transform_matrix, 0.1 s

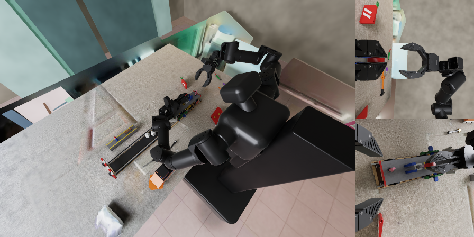R 433 -237 176, 11 48 -87, 98 -21 0, 89. L 428 -82 166, 1 -100 0, -100 -1 2, 10. Camera -38 468 996, 38 -36 -85, -70 -71 -1
right matrix: 0.180 0.978 0.105 0.433 0.850 -0.208 0.484 -0.237 0.495 0.002 -0.869 0.176; gripper: 0.089
left matrix: 0.024 -1.000 0.006 0.428 0.002 -0.006 -1.000 -0.082 1.000 0.024 0.001 0.166; gripper: 0.010

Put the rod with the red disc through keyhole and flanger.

right matrix: 0.181 0.978 0.105 0.434 0.850 -0.210 0.483 -0.237 0.495 0.002 -0.869 0.176; gripper: 0.090
left matrix: 0.021 -1.000 0.007 0.427 0.006 -0.007 -1.000 -0.082 1.000 0.021 0.006 0.167; gripper: 0.000
